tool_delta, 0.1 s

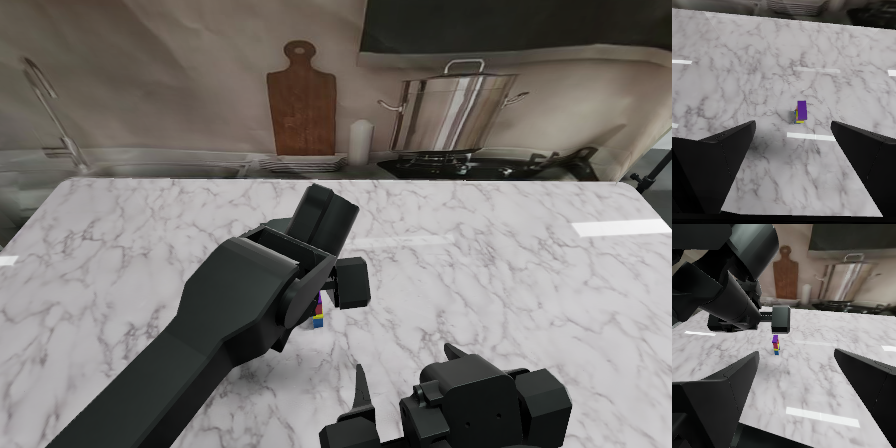R 68 325 119, -21 42 88, 97 1 23, 86. L -58 422 266, -8 83 56, 99 0 14, 85. Camera 621, 0 73 68, 100 0 0

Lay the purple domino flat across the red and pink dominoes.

done
